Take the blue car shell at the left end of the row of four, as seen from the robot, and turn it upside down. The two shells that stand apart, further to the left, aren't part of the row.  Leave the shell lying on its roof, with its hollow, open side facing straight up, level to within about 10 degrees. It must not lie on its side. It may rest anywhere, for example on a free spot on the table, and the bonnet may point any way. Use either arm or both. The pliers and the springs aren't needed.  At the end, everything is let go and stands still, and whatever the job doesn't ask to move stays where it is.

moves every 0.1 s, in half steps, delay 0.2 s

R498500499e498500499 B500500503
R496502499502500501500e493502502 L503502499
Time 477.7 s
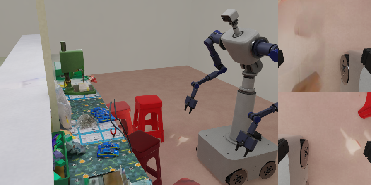C520 R629774844471595489466500594083e723666881 L692771647467594490467498594082e792665675 E500537

R489502496504502501500e486504504
R479500495506502502500e480508504
R468498495507504504500e473510504
R460496493508506507500e467512504
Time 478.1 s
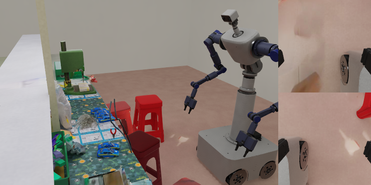C520 R627773843470595492468498595083e721666881 L692771647467594490467498594082e792665675 E500537

R452494492509506510500e463512504
R441488493510506514500e456512506
R432482494509508516500e451512507
R424474493510510520500e447512505
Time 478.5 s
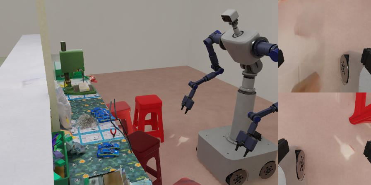C520 R617772841463593499474491596083e714669882 L692771647467594490467498594082e792665675 E500537

R414466492509510524500e446512505
R408458492508508526500e441510505
R402448490507510530500e439508505
R398438488505508535500e439506507
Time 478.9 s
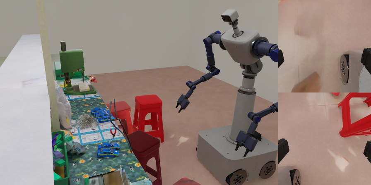C520 R600765839448585508485482597083e703671882 L692771647467594490467498594082e792665675 E500537

R398428484504506537500e439504507
R400420483502506539500e437502506
R401412479497504541500e439500506
R407406477495502540500e440498507
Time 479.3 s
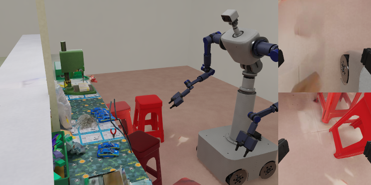C520 R578750836428568514498479598083e690673883 L692771647467594490467499594082e792665675 E500537

R412402472495500540500e441496505
R422402469493498540500e442494503
R433404468491496537500e447492505
R441408469492496535500e452492505
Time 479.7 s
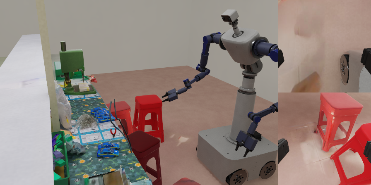C520 R559730830411544512506486599083e678672884 L692771647467594490467499594082e792665675 E500537

R451414471492494531500e456492504
R461422472493494527500e462492506
R470434475494494523500e467492504
R479448480494494517500e475494504
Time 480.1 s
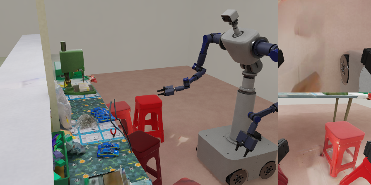C520 R547710822402521506506496600083e669671885 L692771647467594490467499594082e792665675 E500537

R486464487496496511500e484494505
R494482494499498508500e489496502
R498496499e495498502
R501504504
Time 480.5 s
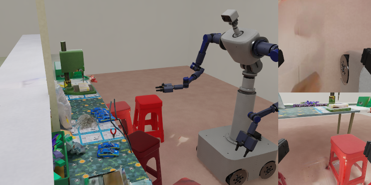C520 R543700818400509502502501600083e664670885 L692771647467594490467498594082e792665675 E500537

R501504504
R501506504
R501506504
R501504503
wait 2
B505501503
B509502506
B514503508
B518504509
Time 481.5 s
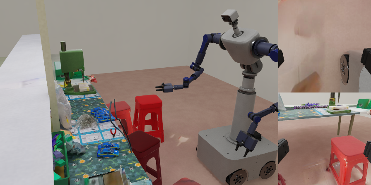C520 R542699818400508502502501600083e663670885 L692771646467594490467499594082e792665675 E500537

B519505510
B519505511
B519505511
B519505511
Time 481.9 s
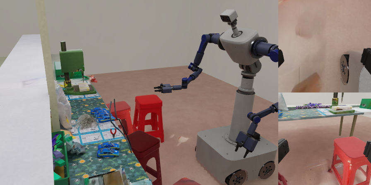C520 R538699812400508500500501600083e658670882 L691771644467594489465499594082e790665674 E500537

B519505511
B519505511
B519505511
B518505511
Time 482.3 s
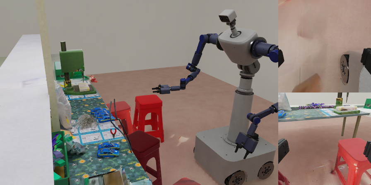C520 R533699806400508498498501600083e651670878 L689771640467594489463499593082e788665673 E500537

B518505510
B518505510
B519505511
B519505511
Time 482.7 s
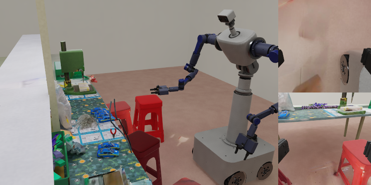C520 R528699799400508496496501600083e645670873 L688771637468594488462499592082e786665671 E500537

B519505511
B519505511
B519505511
B519505511
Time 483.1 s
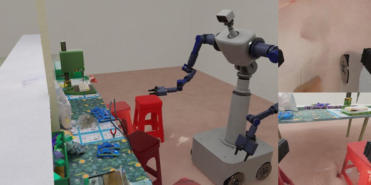C520 R524699792401508494494501600083e639670869 L686771633468594487460499592082e784665669 E500537

B519505511
B519505510
B519505510
B519505511
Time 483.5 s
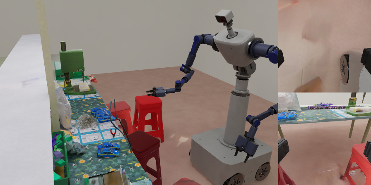C520 R519699785401508492492501600083e633670864 L685771629468594487458499591082e782665668 E500537

B519505511
B519505511
B519505511
B519505511
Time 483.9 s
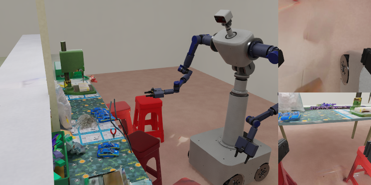C520 R515699778401508490490501599083e627670859 L684771626468594486456499590082e780665666 E500537

B519505510
B519505511
B518505511
B518505511
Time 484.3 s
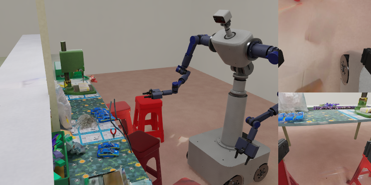C520 R511699771401508488488501599083e621670854 L683771622469594485454499589082e778665664 E500537

B518505511
B519505510
B519505510
B519505511
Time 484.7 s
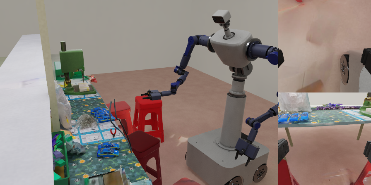C520 R507699763401508486486501599083e615670849 L682771618469594485452499588082e776665663 E500537

B519505511
B519505511
B519504511
B519504510
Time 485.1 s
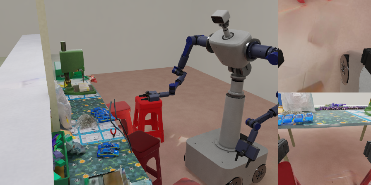C520 R503699756402508484484501599083e609670844 L681771615469594484451499587082e774665661 E500537

B519504511
B519505511
B519505511
B519505511
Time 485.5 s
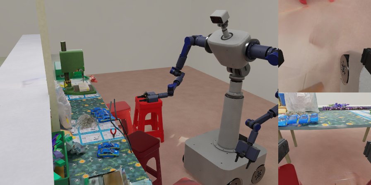C520 R499699749402508482482501598083e604670839 L680771611470594484449499586082e772665659 E500537

B519505511
B519505510
B519505510
B519505511
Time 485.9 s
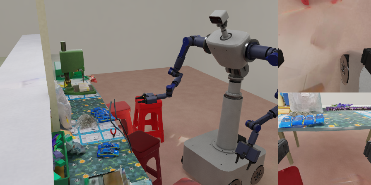C520 R495699741402508480480501598083e598670834 L679771607470594483447499585082e770665657 E500537

B519505511
B519505511
B519505511
B519505511
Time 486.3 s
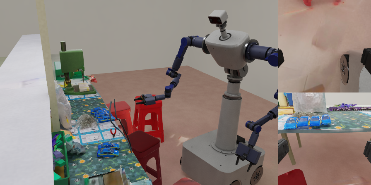C520 R492699734403508478478501597083e593670828 L678771603470594482445499584082e769665655 E500537

B519505511
B519505511
B519504510
B519504510
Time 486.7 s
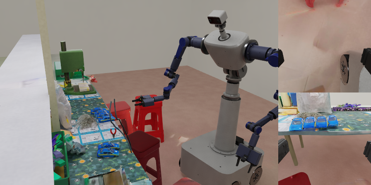C520 R489699726403508476476501597083e588670823 L678771600471594482444499583082e767665653 E500537

B519504511
B519505511
B519505511
B519505511
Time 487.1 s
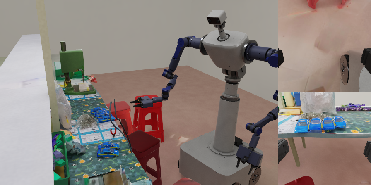C520 R485699718404508474474501596083e582670817 L677771596471594481442499581082e765665651 E500537

B519505511
B519505511
B519505510
B519505510
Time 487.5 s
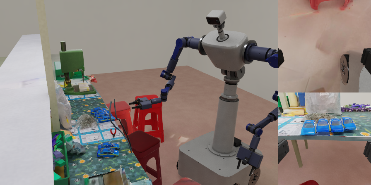C520 R482699710404508472472501596083e577670811 L677771592472594481440499580082e763665649 E500537

B519505511
B519505511
B519504511
B519504511
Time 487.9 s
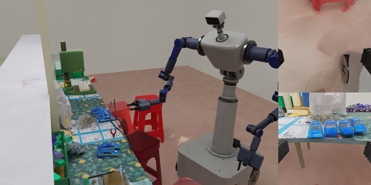C520 R480699703405508470470501595083e573670805 L676771588472594480439499579082e762665647 E500537

B519504511
B514504507
B509503505
B505502503
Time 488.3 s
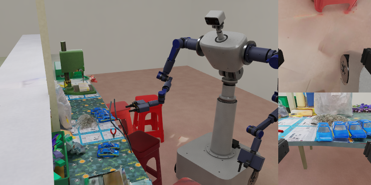C520 R477699695406508468468501595083e568670800 L676771585472594479437499578082e760665646 E500537

hold
hold
hold
hold
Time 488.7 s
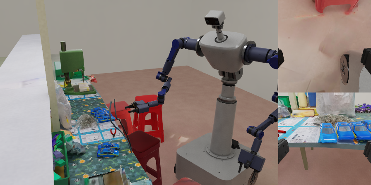C520 R476699692406508467467501594083e566669797 L676771583473594479437499577082e760665645 E500537

R477512494500496500500e487496494
R425540478499488502500e458490476
R389560474500484500500e439484461
R405550484503486500500e450484467
R455520495503494500500e477492484
R491502498
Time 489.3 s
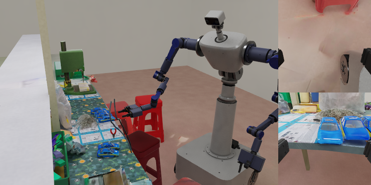C520 R461709689409509460460501591083e559668793 L676771583473594479436498577082e760665645 E500537

hold
hold
hold
R497500495500504500491
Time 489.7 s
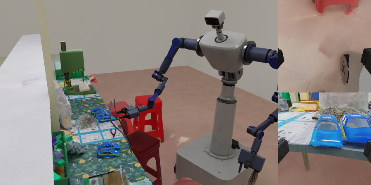C520 R457710688410509458458501591083e556667790 L676771583473594479436499577082e760665645 E500537

R493500487500508500491
R496500489500506500495
R496500489499506502500
R494500488500508500500
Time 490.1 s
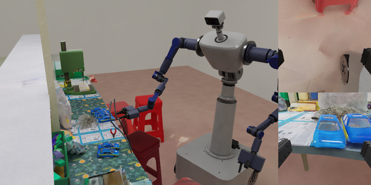C520 R457710686409509460460500592076e557668787 L676771583473594479436498577082e760665645 E500537

R496498486498506499500
R492500491
R489502494
R488500496
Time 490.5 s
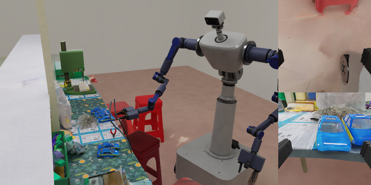C520 R456710684407509464464501593075e558668783 L676771583473594479436498577082e760665645 E500537

R491500495
R493500496
R494500498
R494502498
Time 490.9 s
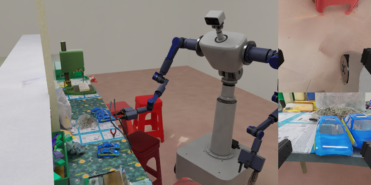C520 R454711684407509465465501594075e557668781 L676771583473594479436498577082e760665645 E500537

R493502496
R494502498
R495500496
R495500496
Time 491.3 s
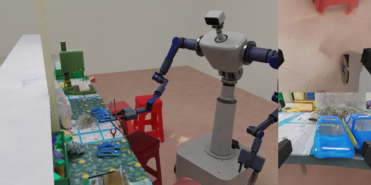C520 R452711683407509465465501594075e556668780 L676771583473594479436498577082e760665645 E500537

R497500497
R498502499500500500482
R497502497500500500482
R496500499500500500491
